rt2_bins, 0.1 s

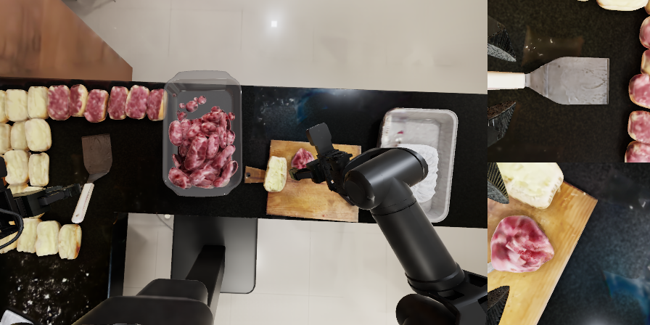R 383 -393 70, 16 7 -98, 43 -90 0, 95. L 273 360 142, 24 4 -97, 17 -98 0, 51. Camera 336 -182 803, 5 1 -100, 4 -100 0

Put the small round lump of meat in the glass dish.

0 129 128 125 128 127 129 0 128 128 128 128 128 128 114
